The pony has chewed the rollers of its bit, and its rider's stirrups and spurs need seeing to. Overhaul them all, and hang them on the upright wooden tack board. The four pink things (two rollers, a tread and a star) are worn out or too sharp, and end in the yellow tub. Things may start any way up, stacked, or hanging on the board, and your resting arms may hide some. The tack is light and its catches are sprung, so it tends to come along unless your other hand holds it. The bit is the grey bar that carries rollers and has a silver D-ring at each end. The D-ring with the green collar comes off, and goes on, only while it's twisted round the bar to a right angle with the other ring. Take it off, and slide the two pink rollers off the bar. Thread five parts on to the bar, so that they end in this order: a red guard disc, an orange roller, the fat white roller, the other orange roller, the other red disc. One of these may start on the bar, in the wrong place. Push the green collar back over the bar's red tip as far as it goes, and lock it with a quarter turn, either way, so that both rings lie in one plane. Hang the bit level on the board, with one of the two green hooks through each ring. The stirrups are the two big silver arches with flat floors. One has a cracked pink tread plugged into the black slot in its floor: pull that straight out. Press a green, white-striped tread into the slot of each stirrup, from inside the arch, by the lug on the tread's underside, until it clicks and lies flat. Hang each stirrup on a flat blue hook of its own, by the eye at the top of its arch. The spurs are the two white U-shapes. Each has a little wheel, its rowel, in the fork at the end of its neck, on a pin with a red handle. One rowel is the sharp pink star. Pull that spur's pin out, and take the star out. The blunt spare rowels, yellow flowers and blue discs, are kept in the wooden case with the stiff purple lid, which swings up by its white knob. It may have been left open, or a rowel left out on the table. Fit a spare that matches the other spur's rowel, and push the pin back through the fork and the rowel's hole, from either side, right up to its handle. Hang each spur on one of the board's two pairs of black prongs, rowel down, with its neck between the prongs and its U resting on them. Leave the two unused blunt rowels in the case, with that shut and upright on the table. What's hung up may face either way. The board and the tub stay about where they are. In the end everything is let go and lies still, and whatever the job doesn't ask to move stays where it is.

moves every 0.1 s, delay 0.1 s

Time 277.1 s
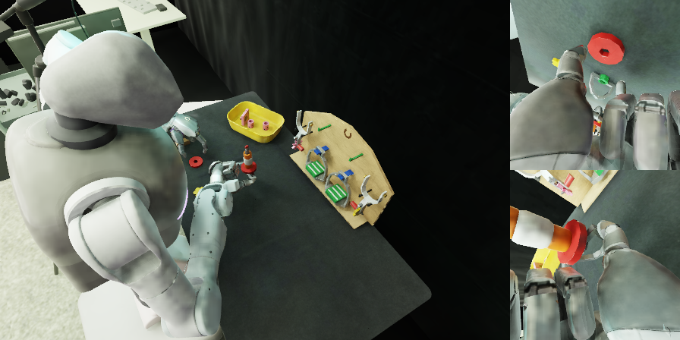C551 R494707417585507552551509415064e463686293 L438721453511595471594500534067e352623468

L498512495
L498512495
L499511496
L501511496
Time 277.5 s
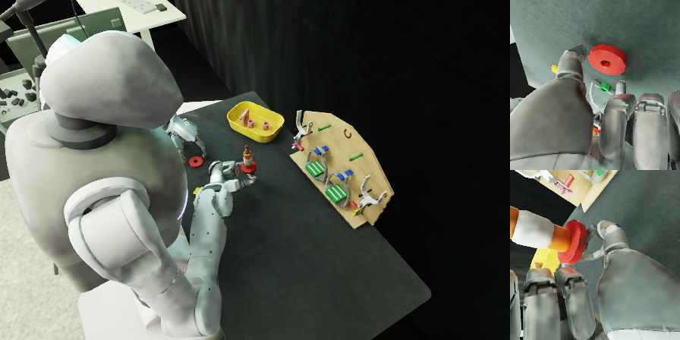C551 R494707417585507552551509415064e463686293 L437726451511595471594500533067e352626468

L501509497
L501507497
L501504499501500500460
L500501500500500500460
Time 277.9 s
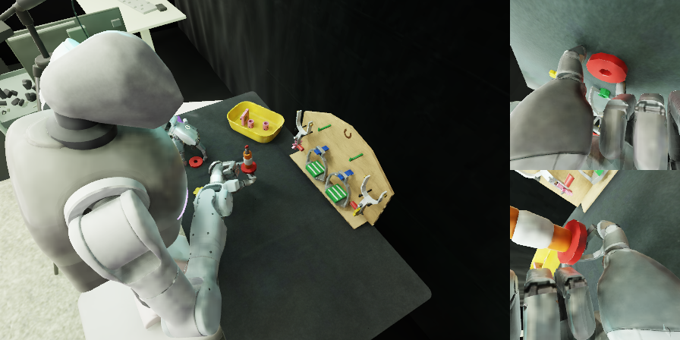C551 R494707417585507552551509415064e463686293 L437729449511595471594500533062e353629468

L500500501501500500460
L500500501501500500460
L500500501500500500460
L509481495
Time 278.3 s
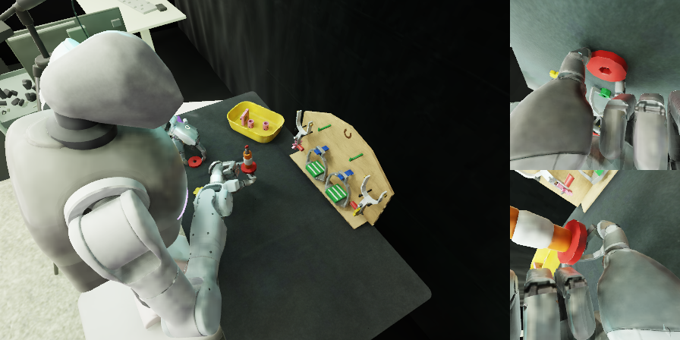C551 R494707417585507552551509415064e463686293 L437729449511595471594499533056e353628468

L519462490
L526459489
L530462486500501500490
L531462485500502499490
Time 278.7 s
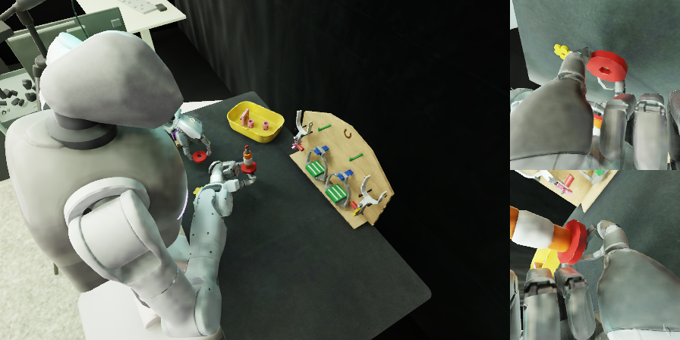C551 R494707417585507552551509415064e463686293 L446714445510595471595500532056e353624469

L532461484
L532461484500501499490
L532461484
L532461484500501499490
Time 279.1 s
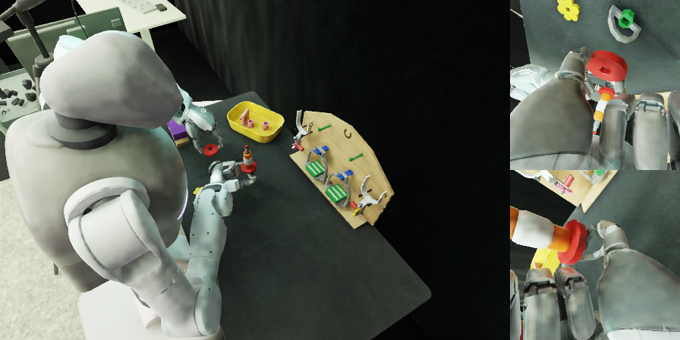C551 R494707417585507552551509415064e463686293 L458699439511595471595499531056e355626470

L532462484500502499490
L532462484
L532460483500502499490
L533465482
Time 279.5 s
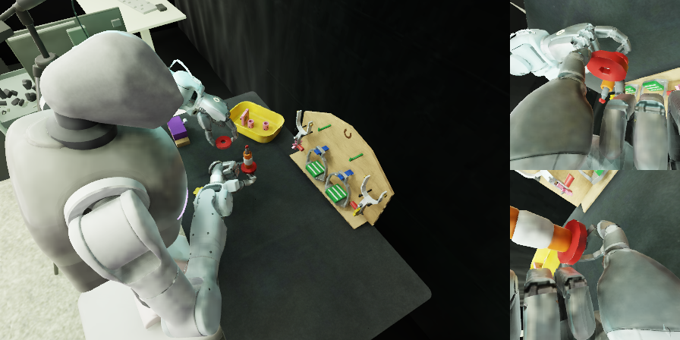C551 R494707417585507552551509415064e463686293 L474680431511595471596498529056e366635471

L534470482500502498490
L522483487
L510496493
L506500496
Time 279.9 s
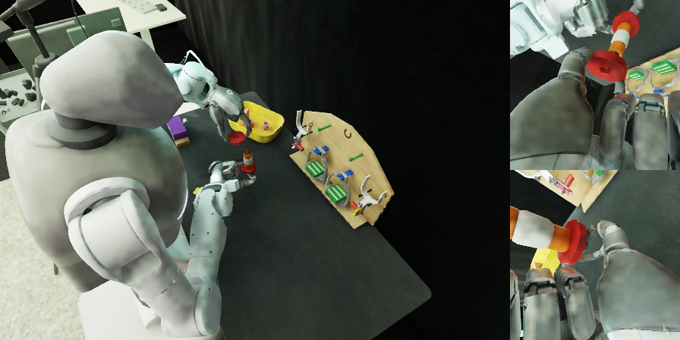C551 R494707417585507552551509415064e463686293 L485671425512595471596496527056e379641472

L505500496
L505500497
L505500498
L504500498
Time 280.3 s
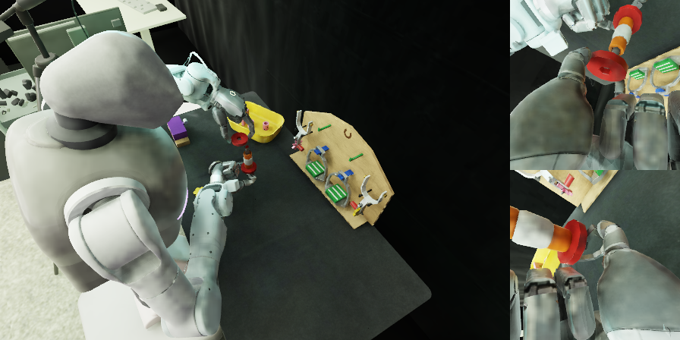C551 R494707417585507552551509415064e463686293 L487670424512595470596496527056e382643471

L504500498500501500490
L503500498
L503500497
L503500498
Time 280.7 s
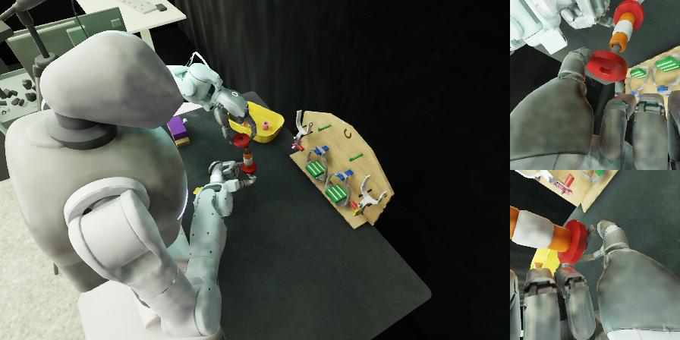C551 R494707417585507552551509415064e463686293 L489670423512595470597496526056e384643471

L503500499
L503500499
L503500498
L503500498501501500490
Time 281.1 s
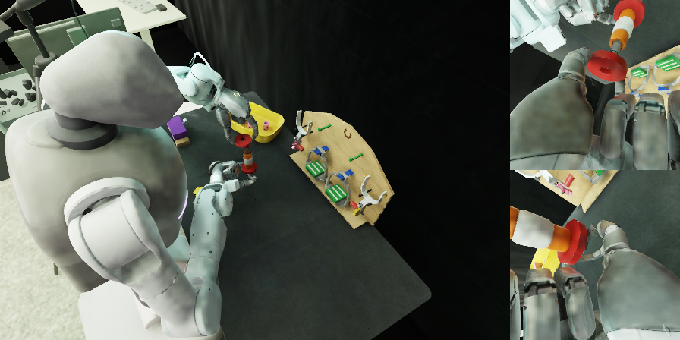C551 R494707417585507552551509415064e463686293 L490670422512595470597496526056e386644471

L503500498
L503500498
L503500498
L502500499
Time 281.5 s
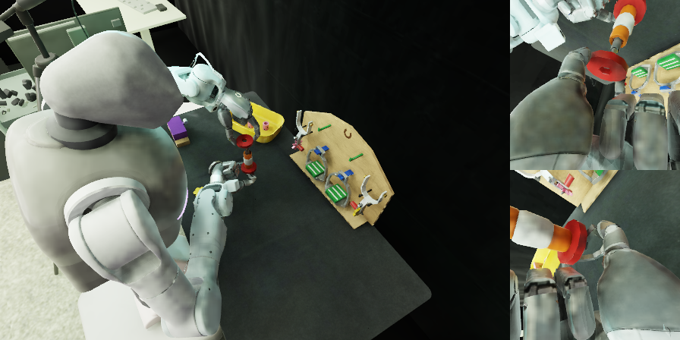C551 R494707417585507552551509415064e463686293 L491670421512595471597495525056e388645471

hold
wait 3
L500502500
L500503500
L500504500
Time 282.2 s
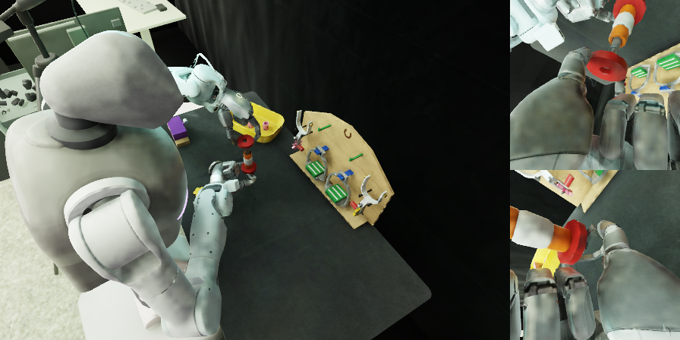C551 R494707417585507552551509415064e463686293 L492671421512595471597495525056e388645470

L500504500500501499490
L500503500
L501503500
L501503500500501500490
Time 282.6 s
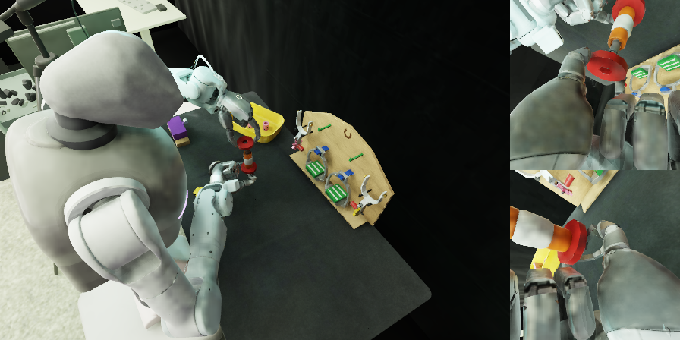C551 R494707417585507552551509415064e463686293 L492672421512595471597495524056e388645470

L500503500
L500503500
L500503500
L500504500
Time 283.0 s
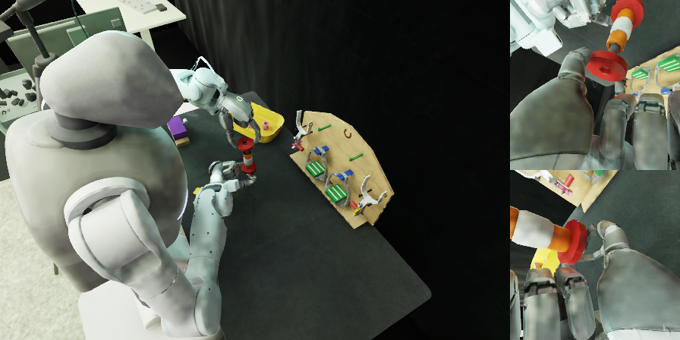C551 R494707417585507552551509415064e463686293 L492674421512595471597495523056e388645470

L501504500
L501503500
L500503500
L500504500
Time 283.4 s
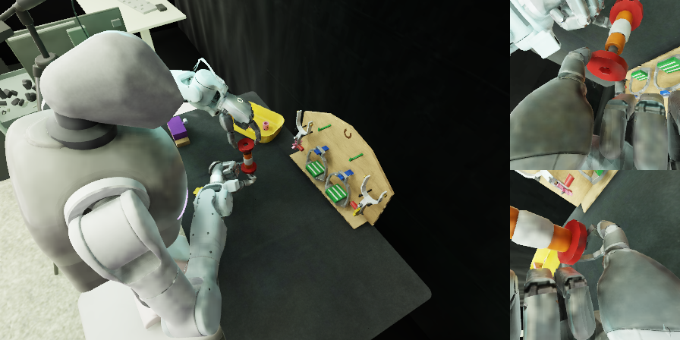C551 R494707417585507552551509415064e463686293 L492675421512595471597495523056e388646470

L500504500
L500504500
L499504500
L500500500
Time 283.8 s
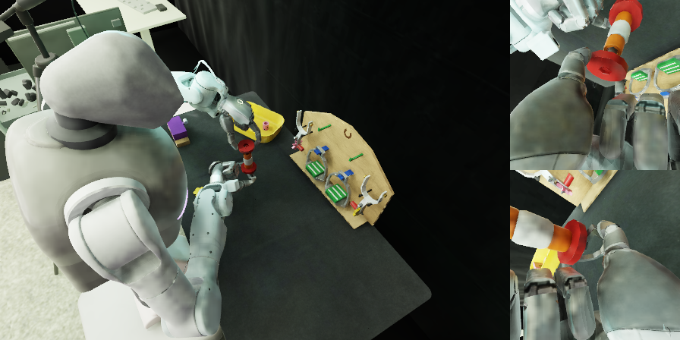C551 R494707417585507552551509415064e463686293 L492676421512595471597495523056e387646470

L500500500
hold
hold
L501502500
L502503499
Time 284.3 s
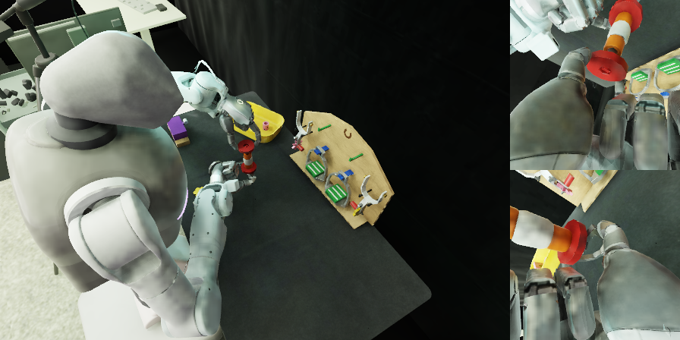C551 R494707417585507552551509415064e463686293 L492677421512595471597495523056e387646470

L502503499
L501502499
L501502499
L501503500
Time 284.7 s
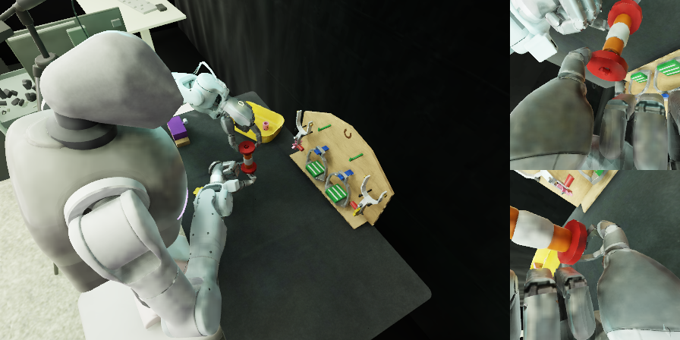C551 R494707417585507552551509414064e463686293 L493678421512595471597495523056e388647470

L500503500
L500503499
L501503499
hold
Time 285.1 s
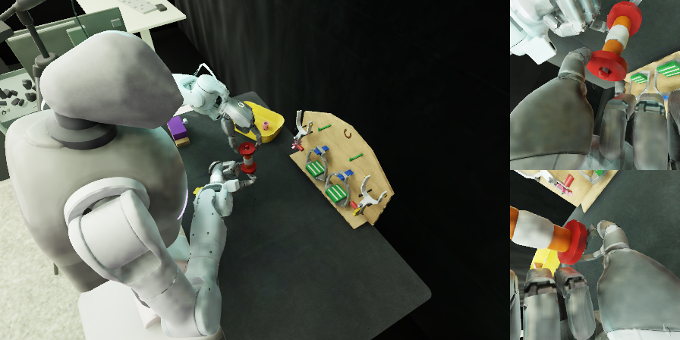C551 R494707417585507552551509414064e463686293 L493680421512595471597495523056e388647470

hold
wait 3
L500504500
L500508500
L500505500500500500518
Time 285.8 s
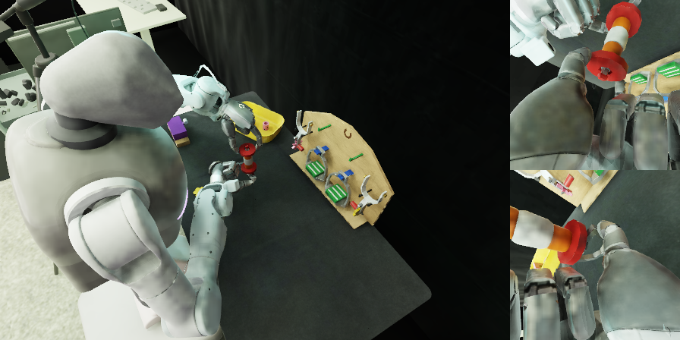C551 R494707417585507552551509414064e463686293 L493681421512595471597495523056e388647469

L500501500500500500518
L500500500500500500513
hold
hold
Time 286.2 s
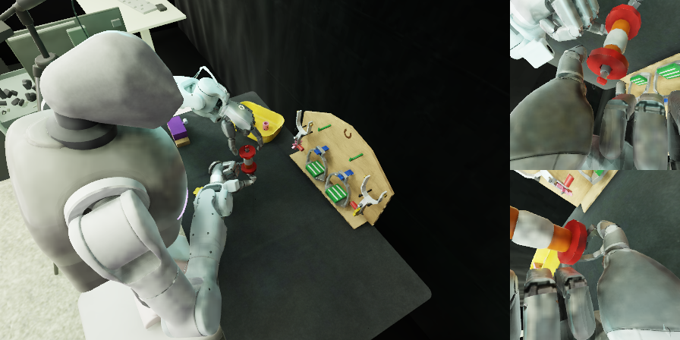C551 R494707417585507552551509414064e463686293 L493682421512595471597495523068e388648469

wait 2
L500490501
L499481502
L488471509
L477464514
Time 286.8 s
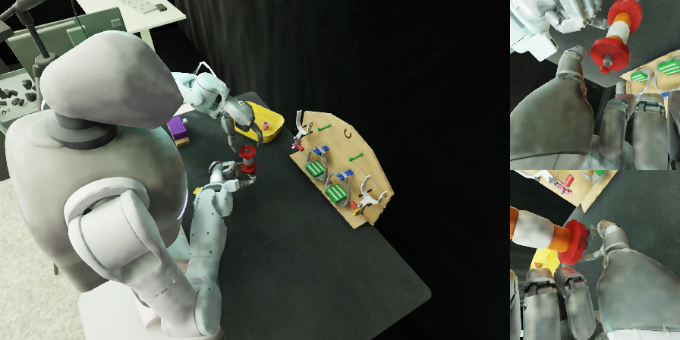C551 R494707417585507552551509414064e463686293 L492676422512595471597495523068e387645470

L474463516500500501516
L473463516500500501516
L473463516501500500507
L473464516
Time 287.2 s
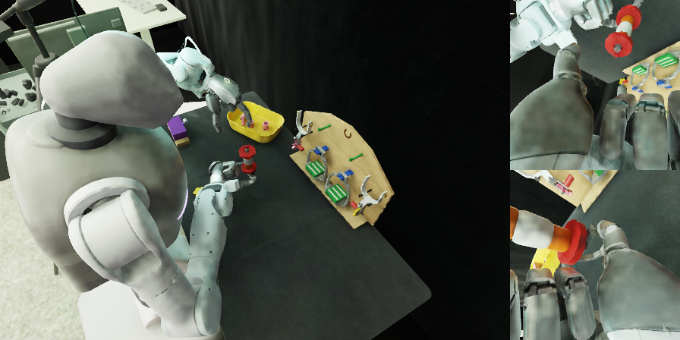C551 R494707417585507552551509414064e463686293 L481659428511595470597495523082e377636473

L485480510
L497496503
hold
hold
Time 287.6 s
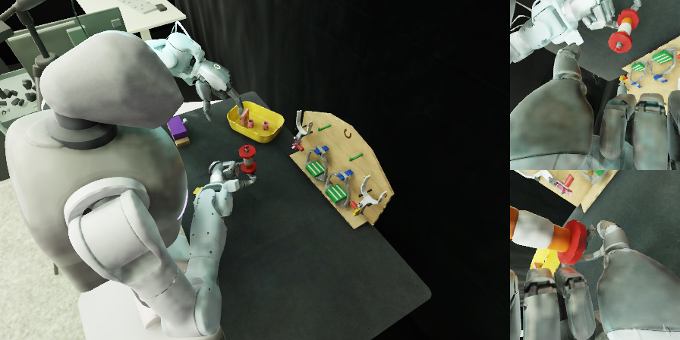C551 R494707417585507552551509414064e463686293 L476652431512595471597495523082e370630474

L501503501498499500500e499501500
L504511502495498500500e497503499
L507522504492496499500e495507498
L508533507489494499500e492510496
L506544510487493499500e490512495
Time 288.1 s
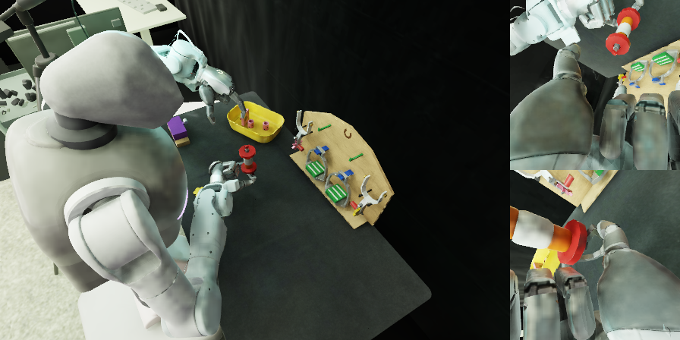C551 R494707417585507552551509414064e463686293 L478659433514592463596496528082e369632473

L503553512487492498500e488513493
L497561513489491498500e486513492
L488566513491490498500e485512492
L479567512492490498500e484510491
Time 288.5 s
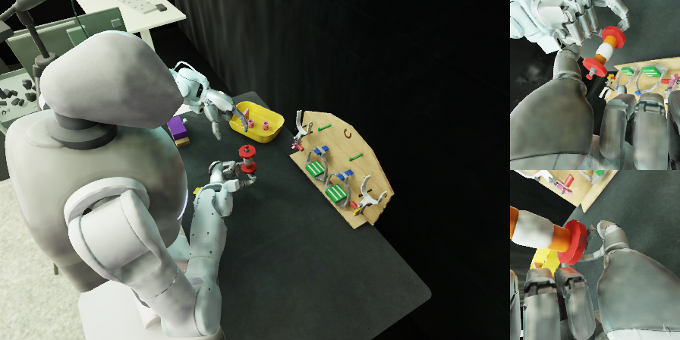C551 R494707417585507552551509414064e463686293 L478683438523583449591499541082e364638470

L472566510495492499500e484509491
L466562507497494500500e485507491
L463554504499495500500e486505492
L466543501500496500500e488503493
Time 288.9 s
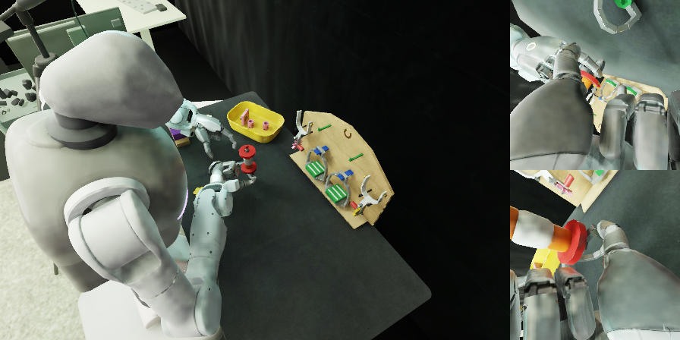C551 R494707417585507552551509414064e463686293 L466710442531579447586500551082e357641466

L472531500e491502495
L483518499e495501497
L494506499e498500499
hold
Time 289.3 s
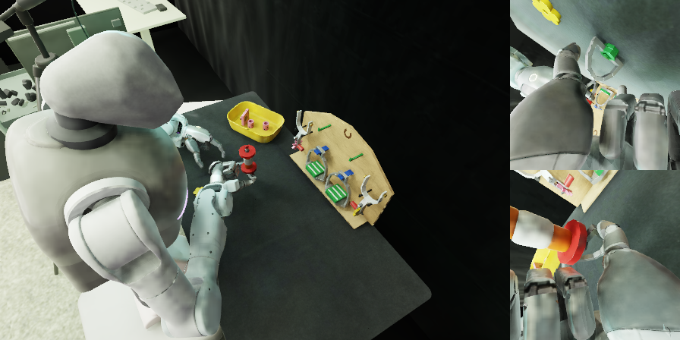C551 R494707417585507552551509414064e463686293 L456722442532579448585501553082e354642464

hold
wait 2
L502504498
L505508495
L505509494
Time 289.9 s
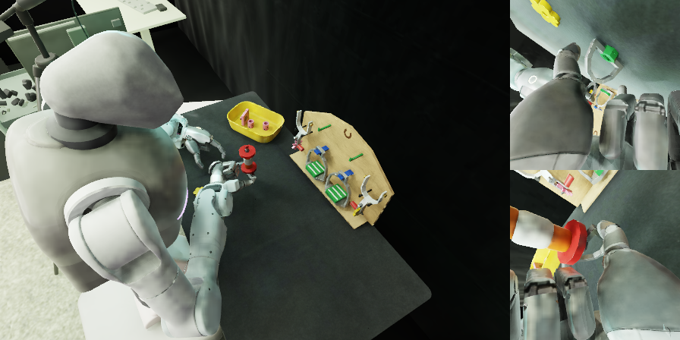C551 R494707417585507552551509414064e463686293 L457723442533579448585500553082e354644464

L505509494
L504509494
L503508494
L503507495
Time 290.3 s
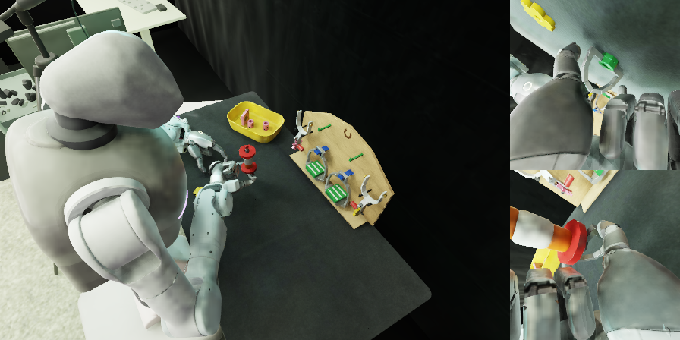C551 R494707417585507552551509414064e463686293 L458727439533579448585500553082e355648462

L503506496
L501503498500500500460
L500501500500500500460
L500500501500500500460
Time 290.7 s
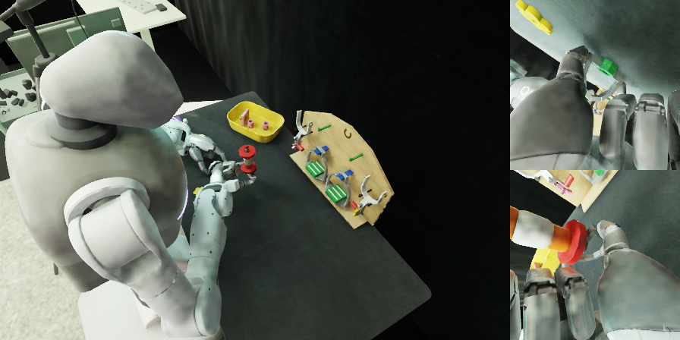C551 R494707417585507552551509414064e463686293 L459729438533579448585500553064e356650462

L500500500500500500460
L500500500500500500460
L506479497
L511458495
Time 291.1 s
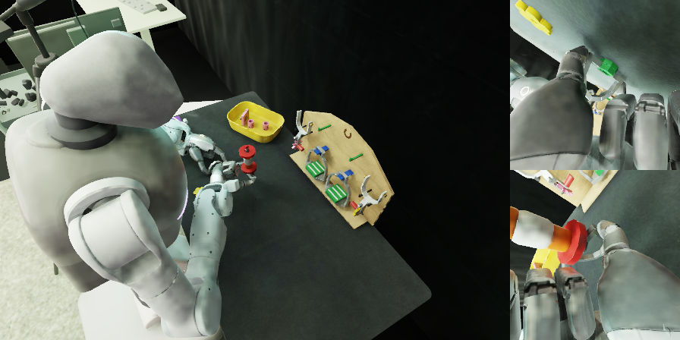C551 R494707417585507552551509414064e463686293 L460727437533579448585500553064e356649462

L515453494501500499490
L518455492
L519455491500500499490
L520454491
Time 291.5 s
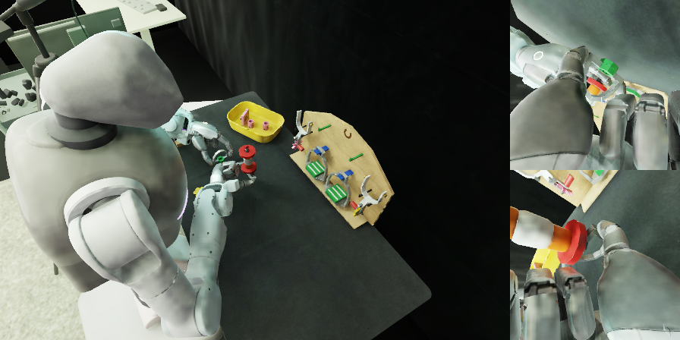C551 R494707417585507552551509414064e463686293 L467707434534579448585499553064e356642465

L520455491500501499490
L520454490
L519454490
L519454491500500499490
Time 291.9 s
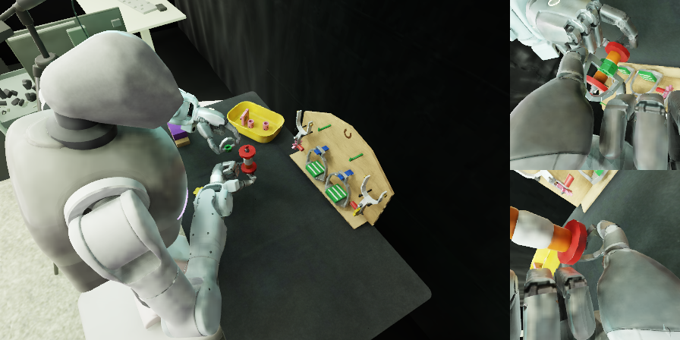C551 R494707417585507552551509414064e463686293 L476687430534578448585498552064e359641467

L521460489
L523465488500501498490
L516481491
L508496495
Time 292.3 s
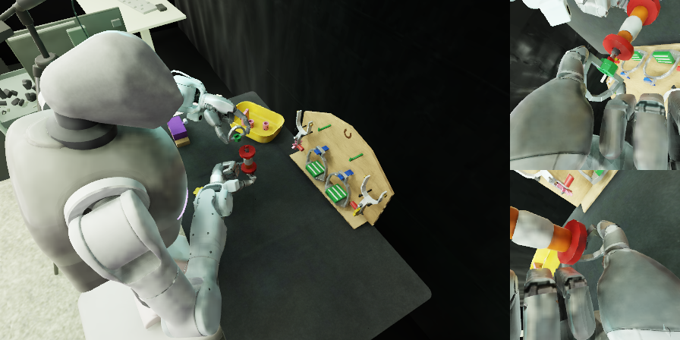C551 R494707417585507552551509414064e463686293 L484671425536577448585496552064e366645468

L505501496
L505501497
L505500497
L504500497
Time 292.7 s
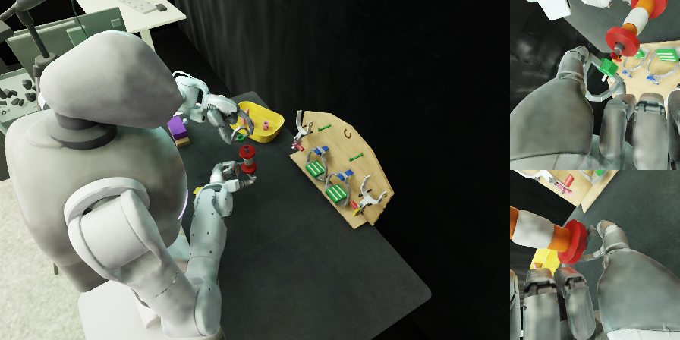C551 R494707417585507552551509414064e463686293 L487670423536577447585496552064e369648468

L503501498
L503501498
L503501498
L503501498
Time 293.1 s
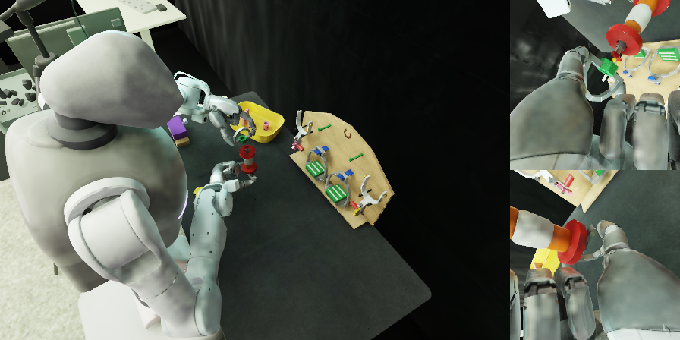C551 R494707417585507552551509414064e463686293 L489670422536577447585496552064e371649467

L503500498
L503500498
L503501498
L503501499
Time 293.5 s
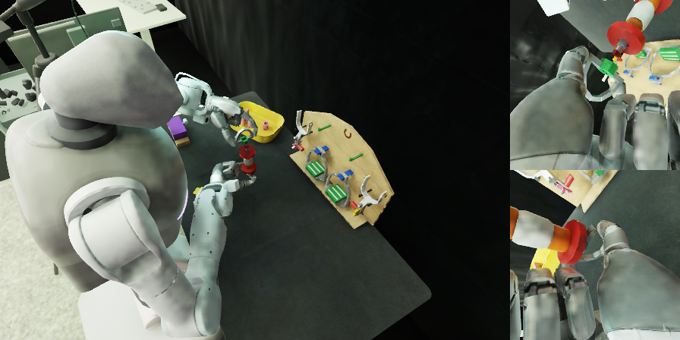C551 R494707417585507552551509414064e463686293 L490670421536577447585496552064e373651467

L503501499
L503501498
L503500498
L502500499
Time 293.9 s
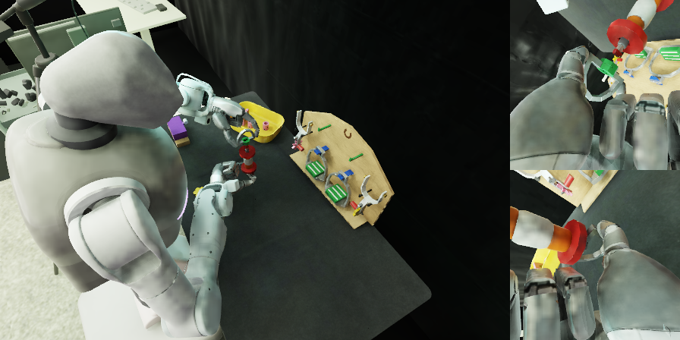C551 R494707417585507552551509414064e463686293 L491671421536577447585496552064e374652466

hold
hold
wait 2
L499502500
L499503500501500499490
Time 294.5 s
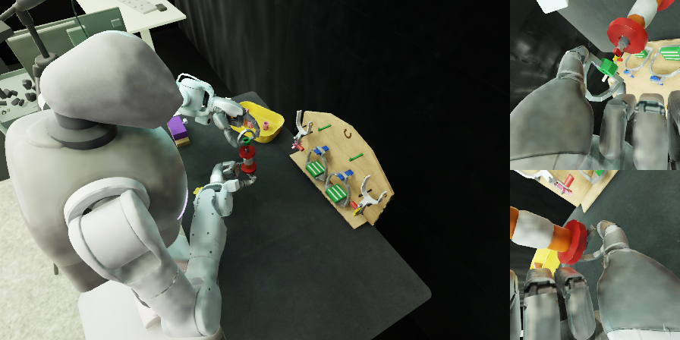C551 R494707417585507552551509414064e463686293 L492671421536577447586496552064e375652466

L500504501502501498490
L500504501
L499503501
L500503500501500499490
